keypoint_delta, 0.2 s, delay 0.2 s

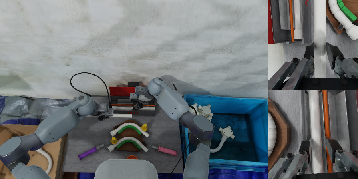R 27 1329 621, -41 91 0, 0 0 100, 29. L -123 1262 535, 30 93 22, -2 24 -97, 22. Camera 1555, 2 87 49, 100 -2 0

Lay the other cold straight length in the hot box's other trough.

R499491499500500496500500505 L498490495499496510501507469
